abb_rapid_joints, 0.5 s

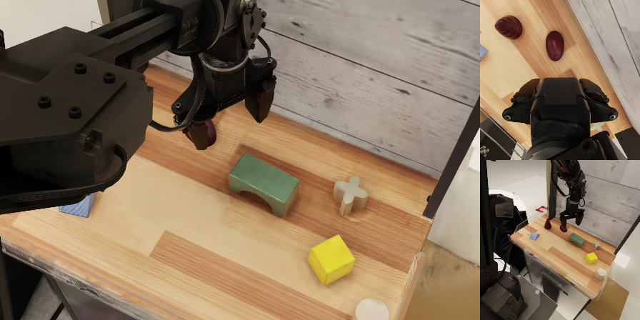R joints 4 18 15 1 55 -53, 339 30 67, 2 0 -100, 84 -55 1, 51. Camera 11 -144 601, 47 23 -85, 44 -90 0
MoveAbsJ [4.4,18.1,14.9,1.3,55.3,-53.3], vmax, fine, tool0;
g_MoveTo 51.2;

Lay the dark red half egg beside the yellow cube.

MoveAbsJ [8.6,23.0,10.9,0.9,54.7,-50.3], vmax, fine, tool0;
g_MoveTo 51.8;
